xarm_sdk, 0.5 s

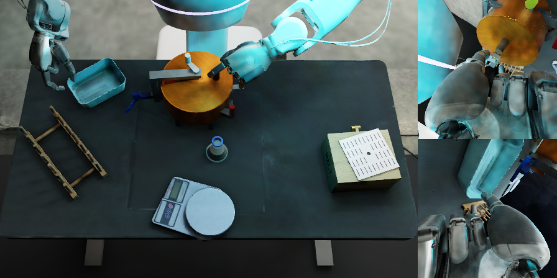R 243 -415 68, 37 48 -80, -58 79 20, 29, tips -46 -78 198, -44 -117 200, -24 -78 97, -3 -79 92, 16 -86 82. L 293 51 209, -32 -48 -82, 84 -54 -2, 41, tips -47 74 196, -47 125 196, -24 80 99, -4 81 93, 15 86 83. Camera 988 7 1223, -43 1 -91, 2 100 0
right.set_servo_cartesian([242.7, -414.8, 68.3, 166.1, 34.7, -151.4])
right.set_gripper_position(259)
right.move_thumb(-46.4, -78.5, 198.5)
right.move_index(-44.3, -116.6, 199.6)
right.move_middle(-24.4, -78.2, 97.4)
right.move_ring(-3.2, -79.2, 92.0)
right.move_little(15.8, -85.9, 81.6)
left.set_servo_cartesian([292.8, 51.2, 209.1, -178.5, 35.1, 58.5])
left.set_gripper_position(365)
left.move_thumb(-47.1, 74.2, 195.6)
left.move_index(-47.0, 125.4, 196.4)
left.move_middle(-23.9, 79.8, 98.6)
left.move_ring(-4.3, 80.8, 92.8)
left.move_little(14.5, 85.9, 82.5)

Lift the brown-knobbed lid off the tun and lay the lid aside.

right.set_servo_cartesian([245.1, -414.6, 45.6, 166.0, 34.7, -151.4])
right.set_gripper_position(248)
right.move_index(-44.3, -116.7, 199.6)
left.set_servo_cartesian([288.8, 44.2, 179.8, -178.4, 35.0, 58.5])
left.set_gripper_position(361)
